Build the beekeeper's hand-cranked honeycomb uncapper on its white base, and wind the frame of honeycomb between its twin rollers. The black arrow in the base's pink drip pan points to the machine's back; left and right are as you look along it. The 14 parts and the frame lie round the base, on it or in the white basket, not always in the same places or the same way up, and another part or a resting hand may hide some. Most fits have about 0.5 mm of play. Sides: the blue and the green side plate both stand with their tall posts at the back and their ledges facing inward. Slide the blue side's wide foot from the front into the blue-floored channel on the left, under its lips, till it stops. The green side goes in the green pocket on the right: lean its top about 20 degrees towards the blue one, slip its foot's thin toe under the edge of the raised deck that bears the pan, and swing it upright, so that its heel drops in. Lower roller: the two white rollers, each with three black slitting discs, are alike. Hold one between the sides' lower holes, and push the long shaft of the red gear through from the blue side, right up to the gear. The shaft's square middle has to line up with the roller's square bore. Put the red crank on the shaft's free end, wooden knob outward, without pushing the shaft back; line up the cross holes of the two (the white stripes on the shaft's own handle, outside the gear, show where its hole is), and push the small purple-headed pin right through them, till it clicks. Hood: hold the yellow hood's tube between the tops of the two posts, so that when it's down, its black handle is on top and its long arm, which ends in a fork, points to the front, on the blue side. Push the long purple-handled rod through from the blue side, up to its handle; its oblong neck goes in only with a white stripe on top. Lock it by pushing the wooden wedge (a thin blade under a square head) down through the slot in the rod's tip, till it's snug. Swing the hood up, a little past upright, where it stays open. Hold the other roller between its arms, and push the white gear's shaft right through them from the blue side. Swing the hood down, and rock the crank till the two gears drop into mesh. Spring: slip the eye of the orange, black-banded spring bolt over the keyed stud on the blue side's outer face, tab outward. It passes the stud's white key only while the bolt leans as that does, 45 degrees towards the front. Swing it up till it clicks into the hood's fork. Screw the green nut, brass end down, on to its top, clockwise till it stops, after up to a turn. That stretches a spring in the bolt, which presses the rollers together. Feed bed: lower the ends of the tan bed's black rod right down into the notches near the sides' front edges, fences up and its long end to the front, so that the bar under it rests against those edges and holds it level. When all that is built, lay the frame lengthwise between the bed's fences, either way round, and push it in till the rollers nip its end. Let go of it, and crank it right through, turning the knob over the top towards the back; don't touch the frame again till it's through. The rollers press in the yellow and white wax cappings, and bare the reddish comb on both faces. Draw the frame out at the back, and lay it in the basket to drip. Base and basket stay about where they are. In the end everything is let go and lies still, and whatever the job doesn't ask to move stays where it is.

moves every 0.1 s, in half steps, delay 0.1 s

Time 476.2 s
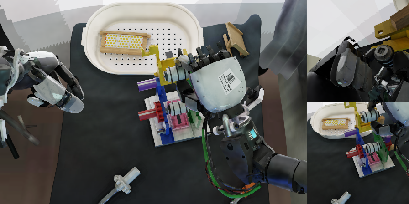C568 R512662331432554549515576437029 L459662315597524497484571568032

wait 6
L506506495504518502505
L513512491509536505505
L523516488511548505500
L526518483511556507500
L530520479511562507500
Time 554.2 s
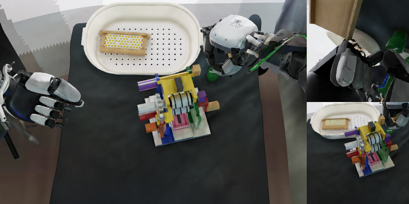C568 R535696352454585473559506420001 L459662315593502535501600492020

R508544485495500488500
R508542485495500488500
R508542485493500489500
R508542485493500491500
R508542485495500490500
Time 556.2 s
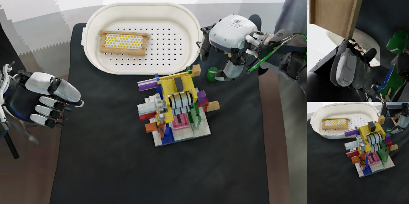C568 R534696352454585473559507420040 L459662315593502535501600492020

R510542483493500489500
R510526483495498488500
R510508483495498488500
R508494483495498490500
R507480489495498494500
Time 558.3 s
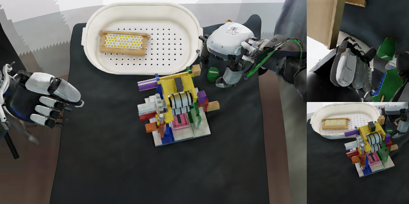C568 R535701350459586470560501420040 L459662315593502535501600492020

R498504500500498500460
R498502500500500500472
R498502498500500500478
R500502498500500500478
R500500498500500500478
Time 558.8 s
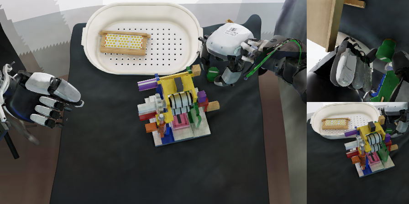C568 R535702350459586470560501420027 L459662315593502535501600492020

hold
hold
hold
hold
R502482502
R502462502
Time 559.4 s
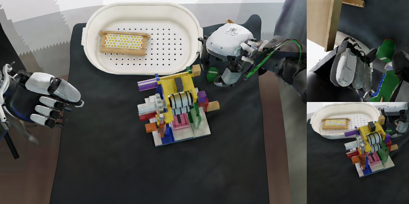C568 R535702349460586470560500420027 L459662315593502535501600492020

R502450502
R500444504
R502466504
R502486504
R500496502
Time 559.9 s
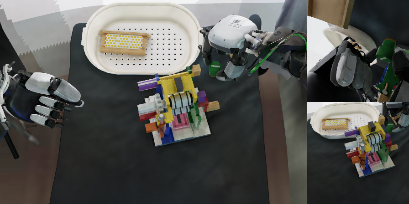C568 R535693350459586470560501420027 L459662315593502535501600492020

hold
hold
R514462478500498502490
R530426457
R526400443502496504490
R518396440504496502490
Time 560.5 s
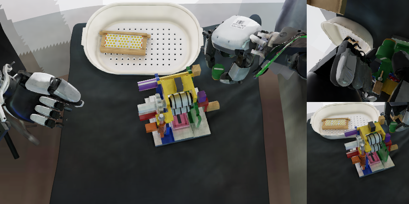C568 R537683343459585468562500421027 L459662315593502535501600492020

R493406432504492500490
R472412431506492501490
R450422429506490501490
R438430428506490501490
R440446442506492499490
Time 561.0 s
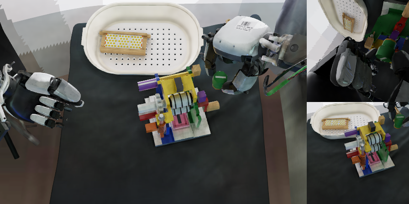C568 R529663326459585466566501424027 L459662315593502535501600492020

R441458452506492499490
R443466460506494499490
R438474462504494502490
R434480465504492500490
R437486471504492500490
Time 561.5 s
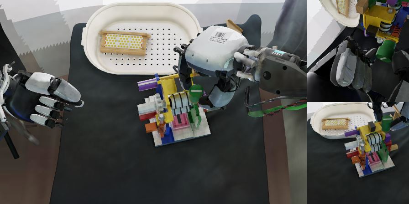C568 R516656316460585465568502427027 L459662315593502535501600492020

R445488478504494500490
R456500483
R466510487
R473512489502496500490
R479514490
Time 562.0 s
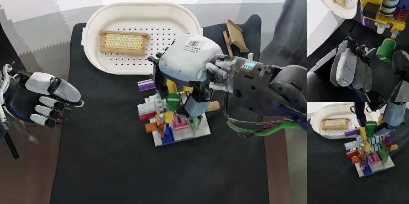C568 R507655312460585466569504428026 L459662315593502535501600492020

R481510492
R483508494
R483508494
R483508494
R483508494
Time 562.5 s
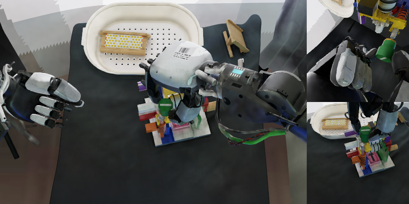C568 R503658311461585466570504429026 L459662315593502535501600492020

R487506495
R494502497
hold
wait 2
R500506502502504498490
R502510502502510496490
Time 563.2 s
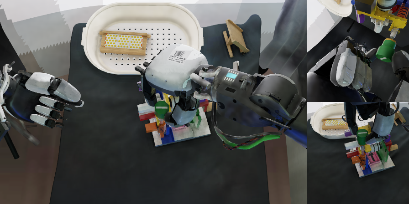C568 R501659310460585466569503428026 L459662315593502535501600492020

R504514502503510494490
R504508502504504496490
R504504502
hold
hold
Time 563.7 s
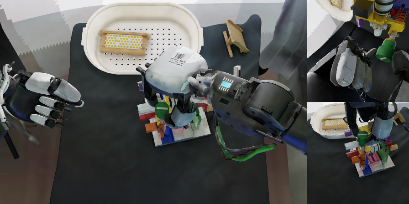C568 R502661310461587469566503425026 L459662315593502535501600492020

hold
R496500498
R490500497
R492500499
R494500497
hold
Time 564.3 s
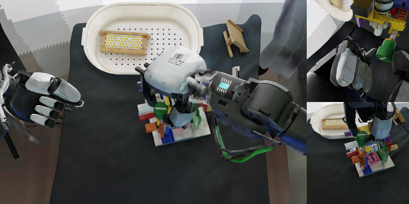C568 R501661310461586469566502425026 L459662315593502535501600492020

hold
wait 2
R504500504
R509500507500502500490
R509498509
R509498507
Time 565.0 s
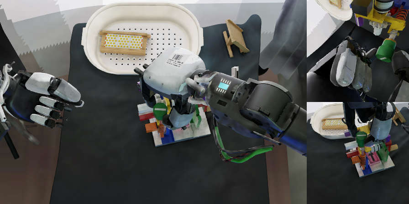C568 R501661310461587468566503425026 L459662315593502535501600492020

R507500505
R504500504
R504500502
R504500502
R504502502
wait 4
R500504502
R500510502
R496512498
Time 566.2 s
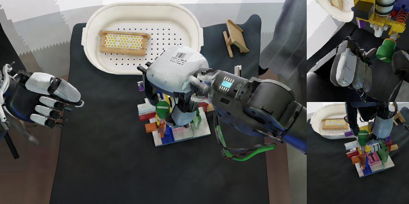C568 R502661311461587469566503424026 L459662315593502535501600492020

R494512497
R496512496
R496512498
R498512500
R498512500
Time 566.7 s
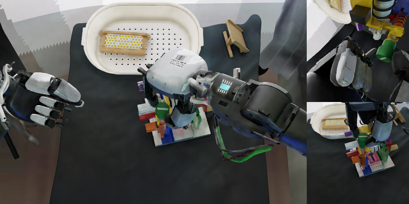C568 R502664311460586469565502424026 L459662315593502535501600492020

R496512498
R498512498
R500516498
R500500500500500500490
R500500500
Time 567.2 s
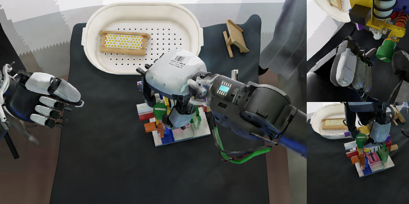C568 R501664311458585469565504424026 L459662315593502535501600492020

hold
hold
hold
R502508498500498496490
R504512496501498494490
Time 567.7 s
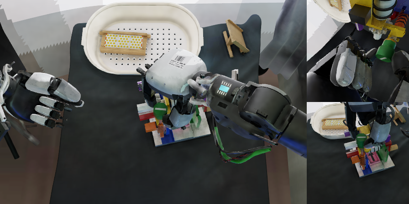C568 R501664311458586469565504424026 L459662315593502535501600492020

R504512498
R504512498
R504512498
R504512498
R504512498
R504512498
R504510498
R504510498
R504510498
R506510495
R508510495
R508510495
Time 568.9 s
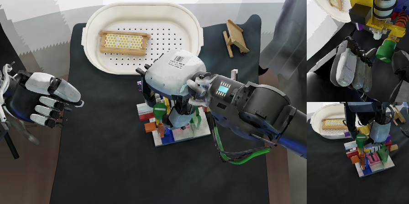C568 R501664311459586470565505424026 L459662315593502535501600492020

R506510497
R506510497
R506510497
R506510497
R506510497
R506510497
R506510497
R506510495
R508510495
R508510495
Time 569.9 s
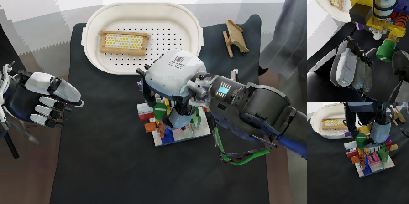C568 R501664311459586470565505424026 L459662315593502535501600492020

R508510497
R506510495
R506510495
R506510497
R506510497
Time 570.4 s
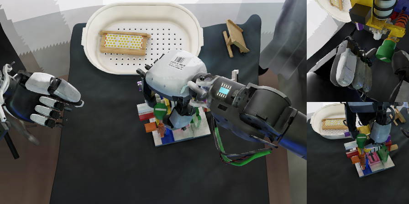C568 R501664311459586470565505424026 L459662315593502535501600492020

R506510495
R506510495
R506510497
R506510501
R504510500
R504510498
R504510498
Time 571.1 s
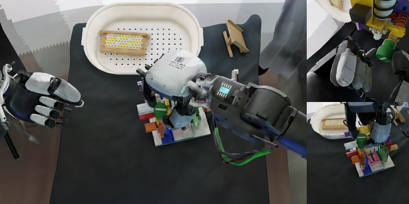C568 R501664311459586470565505425026 L459662315593502535501600492020

R506510497
R506510497
R506510497
R506510497
R506510497
R505510493
R507510489
R507510491
R507510493
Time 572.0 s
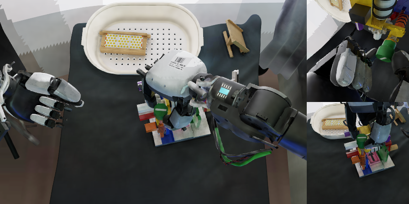C568 R501664310459586470565505424026 L459662315593502535501600492020

R506510495
R506508495
R506510495
R506510495
R506510495
R506510497
R502502502
R498496504
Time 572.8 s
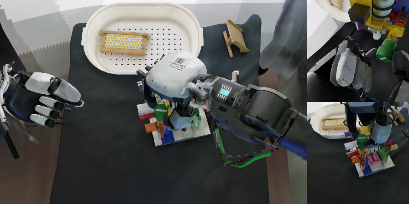C568 R501664310459586470565505425026 L459662315593502535501600492019

R498498502
hold
hold
hold
R500500502498504500490
R500502500498510502490
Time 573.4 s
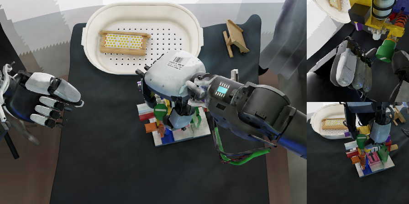C568 R501664311460586469565503424026 L459662315593502535501600492019

R500502500500512500490
R500504498504510498490
R502504498502512498490
R502504498502512498490
R504504498502512498490
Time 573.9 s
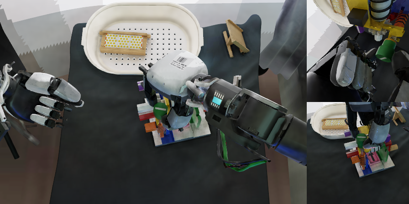C568 R501664311456586474555503417026 L459662315593502535501600492019

R504504496502510498490
R502506496500512498490
R502506496500512498490
R502506496500512498490
R502506496500512498490
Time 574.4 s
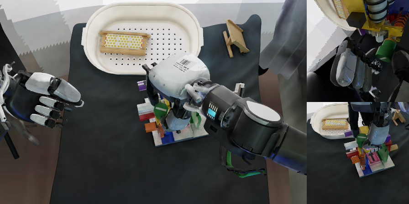C568 R501664311454586478547503412026 L459662315593502535501600492019

R502506496500512498490
R502506496500512498490
R502506496498508500490
R502506496
R499506494
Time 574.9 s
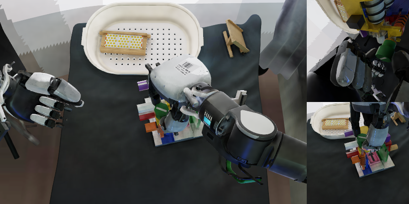C568 R501664311453587483540504408026 L459662315593502535501600492019

R499506494
R500506496
R502506496
R500506496
R500506496
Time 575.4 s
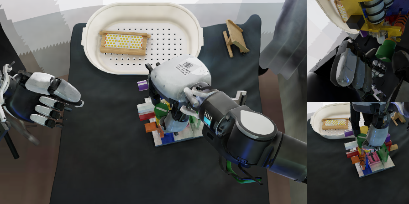C568 R501664311453586483540504408026 L459662315593502535501600492019

R498510496
R495516494
R497520494
R500500500500500500490
R500500500
R500500500
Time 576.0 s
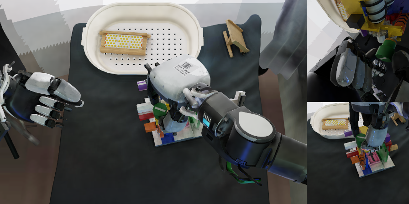C568 R501664311452586484540505408026 L459662315593502535501600492019

R500498498
R498496498
R498496498
R498496498
R496496498
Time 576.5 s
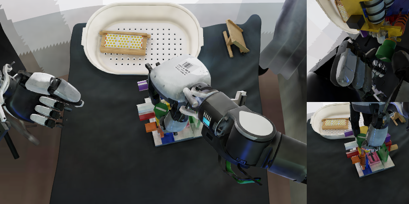C568 R501664311453587483539504408026 L459662315593502535501600492019

R496492498
R496486498
R498486498
R498486498502500504490
R498488500
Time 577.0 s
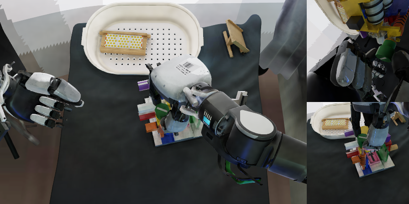C568 R502664311453587483539502408026 L459662315593502535501600492019

R498490500
R496490500
R496490500
R496488500
R496492500
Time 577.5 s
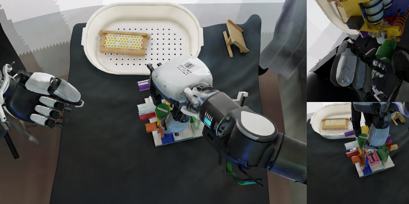C568 R502664310453587483538503408026 L459662315593502535501600492019

R496494500
R498496500
hold
hold
hold
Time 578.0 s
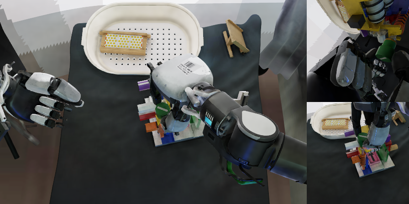C568 R502663311452586484538503408026 L459662315593502535501600492019

hold
R498502500
R496504500
R496504500
R496502500
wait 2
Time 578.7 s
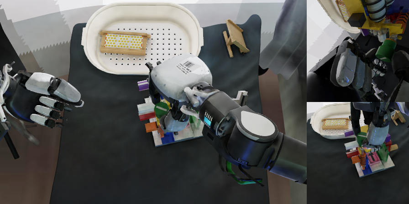C568 R501663311452586484539504408026 L459662315593502535501600492019

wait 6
R500504496
R499508492500498498490
R499508492
R495506494500498502490
R496504496
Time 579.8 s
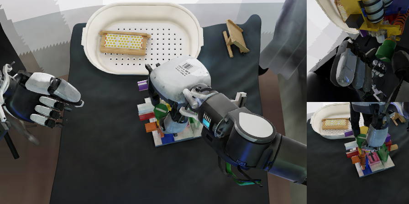C568 R501664310452586484538504408026 L459662315593502535501600492019

R500506496
R502506500
R504508502
R504508502
R502506502500502500490
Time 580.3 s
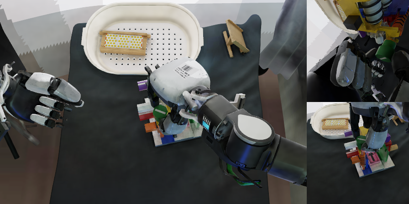C568 R501665310452586483540504408026 L459662315593502535501600492019

R502506502
R502506502
R502508500
R502508500
R502506500
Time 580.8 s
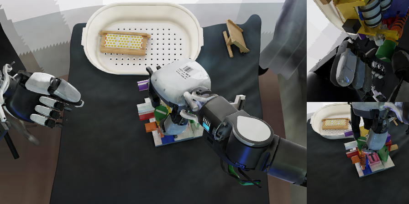C568 R501666310451586484539505408026 L459662315593502535501600492019

R502508500
R500500500
hold
hold
hold
